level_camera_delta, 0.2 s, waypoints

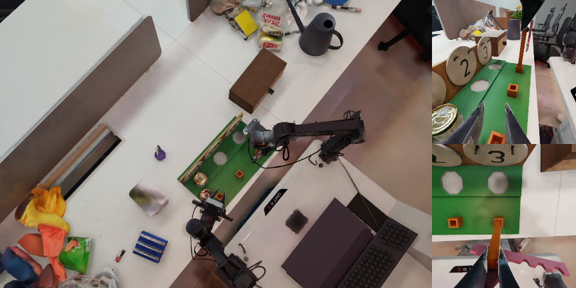R 182 1330 325, -14 98 13, 67 0 75, 14. L 19 1398 145, 41 17 90, 91 1 -42, 25. Camera 1498, 0 97 24, 100 0 0

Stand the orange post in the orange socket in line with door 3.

R500504500500501500486 L499501500500501500499
